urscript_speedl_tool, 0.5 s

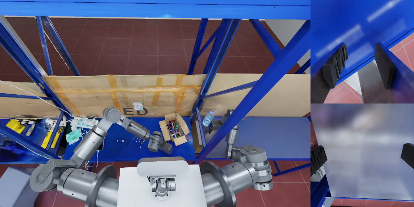R 535 1224 561, -1 100 -2, 100 1 7, 96. L 86 1240 398, 20 98 -5, 83 -20 -52, 34. Camera 1299, 1 82 57, 100 -1 0

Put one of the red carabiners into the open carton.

speedl(in_tool([0.000, 0.000, 0.000, 0.00, 0.00, 0.00]), a=5) # right
rq_move(0) # right
speedl(in_tool([-0.045, -0.200, -0.022, 0.34, -0.05, -0.84]), a=5) # left
rq_move(162) # left
